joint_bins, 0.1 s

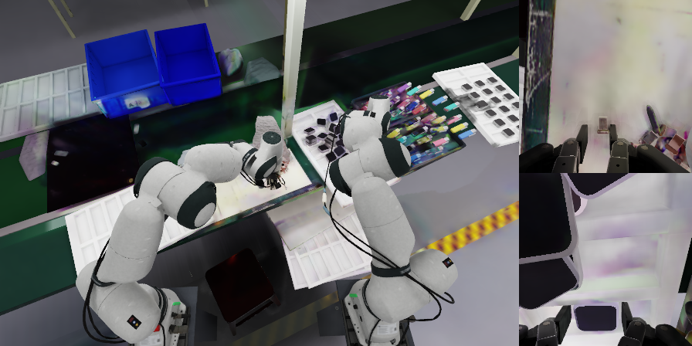R joints 26 60 -47 -89 30 111 -46, 579 -544 23, -37 -12 -92, 31 -95 1, 58. L joints -39 43 -2 -98 1 141 -159, 504 -52 21, -1 0 -100, 89 46 -1, 28. Camera -104 3 1147, 52 0 -86, -4 -100 -2

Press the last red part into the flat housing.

128 128 128 128 128 128 128 166 125 129 131 130 125 127 129 79
